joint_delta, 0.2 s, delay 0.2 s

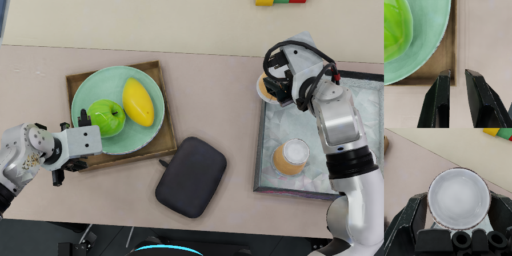R joints -85 -59 49 28 61 58 25, 422 -162 162, 59 35 -72, 50 -87 -1, 55. L joints -74 87 -72 -8 -37 33 -62, 262 195 68, 6 -34 -94, -97 -26 3, 15. Camera 76 -23 911, 30 2 -95, 6 -100 0

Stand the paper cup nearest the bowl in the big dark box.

R545443499562483453522498
